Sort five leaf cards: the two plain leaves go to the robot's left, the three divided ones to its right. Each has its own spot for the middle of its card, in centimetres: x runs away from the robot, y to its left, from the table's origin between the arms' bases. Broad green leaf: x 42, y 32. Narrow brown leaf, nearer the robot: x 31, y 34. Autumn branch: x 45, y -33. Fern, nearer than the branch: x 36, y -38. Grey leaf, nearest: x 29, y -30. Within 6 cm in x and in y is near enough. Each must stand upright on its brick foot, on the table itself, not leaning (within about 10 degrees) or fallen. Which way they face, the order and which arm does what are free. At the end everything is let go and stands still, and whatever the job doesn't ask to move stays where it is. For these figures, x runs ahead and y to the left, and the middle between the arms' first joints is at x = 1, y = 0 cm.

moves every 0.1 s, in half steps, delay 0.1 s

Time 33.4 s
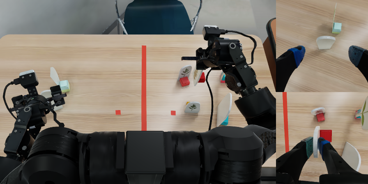C563 R553677369494591542600506502005e579645300 L420689347477570568595500532073e423647258

R637446485502554499495
R638466488502564501495e537454470
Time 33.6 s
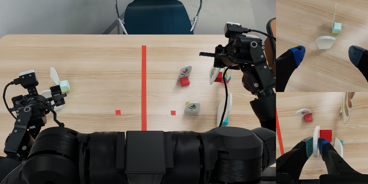C563 R567672367501590543599506487005e584641296 L420689347477570568595500532073e423647258

R640486488502566499495e530462474
R623532487499564498495
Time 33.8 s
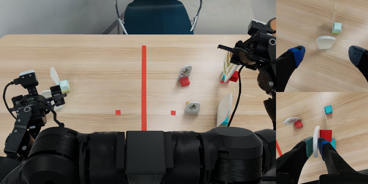C563 R581669366509590542593507464005e587638293 L420689347477570568595500532073e423647258

R599568490500560500495
R564614490496554501495
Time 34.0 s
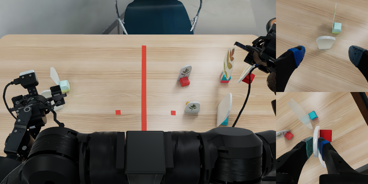C563 R593672365520590539583506444005e588637291 L420689347477570568595500532073e423647258

R536636494499550502495
R508642493497530505495
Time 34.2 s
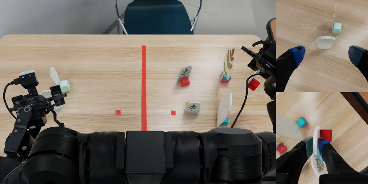C563 R600683365527589535571506430005e584642292 L420689347477570568595500532073e423647258

R498638492497514505495
R499602496
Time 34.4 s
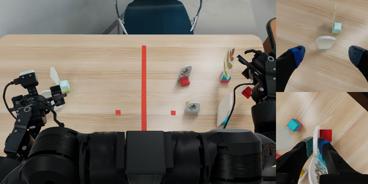C563 R601697364530590532564506424005e578650293 L420689347477570568595500532073e423647258

R495576497e456532513
R496546501e465522510
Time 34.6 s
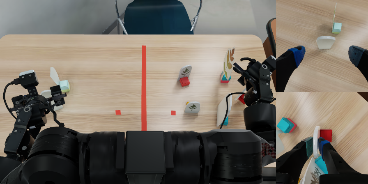C563 R601707364530590531564505423005e574653294 L420689347477570568595500532073e423647258

R494530500
R497510503502500501540
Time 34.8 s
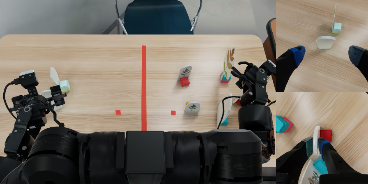C563 R600711363530591530563505423005e571655295 L420689347477570568595500532073e423647258

R497502505502500501540
R495502506502500501531
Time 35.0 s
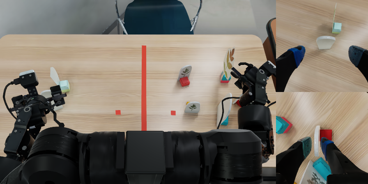C563 R601712363530590531563505423024e571656295 L420689347477570568595500532073e423647258

R495502504501500502512
R495500504
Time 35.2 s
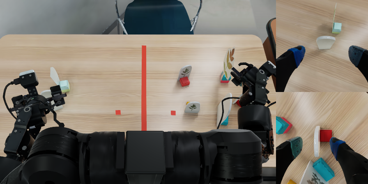C563 R601712363530590531563505422044e571656295 L420689347477570568595500532073e423647258

R495500504
R495502504
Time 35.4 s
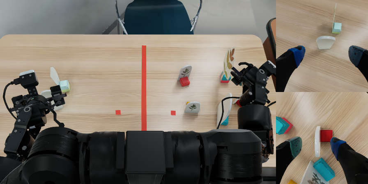C563 R601712364530590531563506422046e571656295 L420689347477570568595500532073e423647258

hold
hold
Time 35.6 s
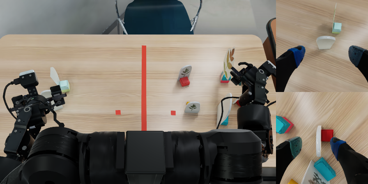C563 R600712364529590531563506423046e570656296 L420689347477570568595500532073e423647258

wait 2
R499478496
R496456495
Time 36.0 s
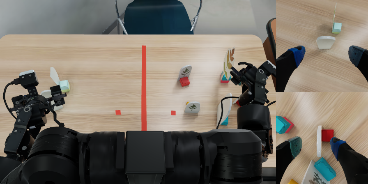C563 R599712364529591531563506423046e571656295 L420689347477570568595500532073e423647258

R491436484
R483434470
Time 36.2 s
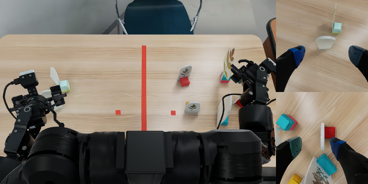C563 R598707363528591531563507423046e572655294 L420689347477570568595500532073e423647258

R476452468e501512462
R477466471e479524471
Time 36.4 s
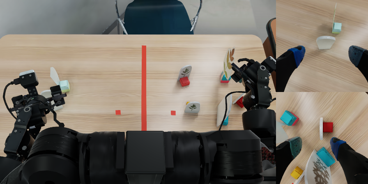C563 R597701360529591531563506423046e574655290 L420689347477570568595500532073e423647258

R480486483
R489498493
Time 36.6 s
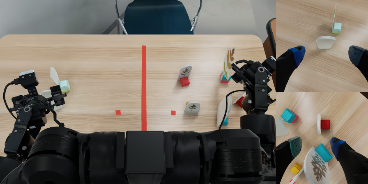C563 R595698358529590531563506423046e572657288 L420689347477570568595500532073e423647258

hold
hold
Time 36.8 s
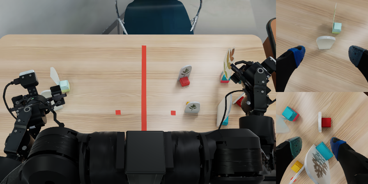C563 R594698357529590531563506423046e572658287 L420689347477570568595500532073e423647258

hold
hold
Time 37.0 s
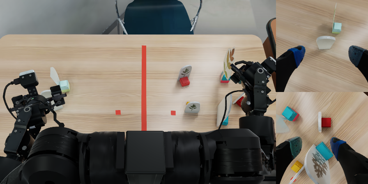C563 R594698357529590531563506423046e572658287 L420689347477570568595500532073e423647258

hold
hold
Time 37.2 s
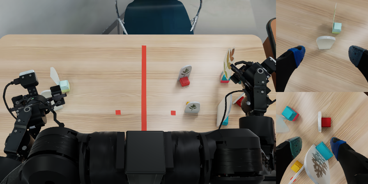C563 R594698357529590531563506423046e572658287 L420689347477570568595500532073e423647258

hold
hold
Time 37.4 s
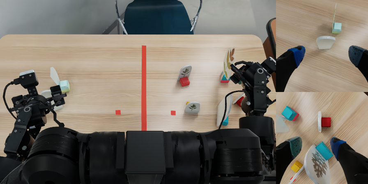C563 R594698357529590531563506423046e572658287 L420689347477570568595500532073e423647258

hold
hold
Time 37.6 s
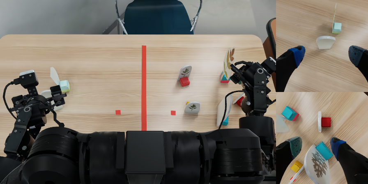C563 R594698357529590531563506423046e572658287 L420689347477570568595500532073e423647258

hold
hold
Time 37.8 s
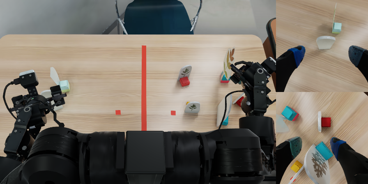C563 R594698357529590531563506423046e572658287 L420689347477570568595500532073e423647258

hold
hold
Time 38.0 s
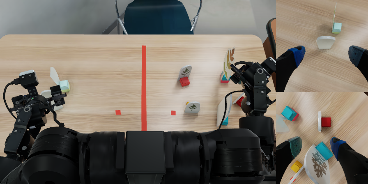C563 R594698357529590531563506423046e572658287 L420689347477570568595500532073e423647258

done
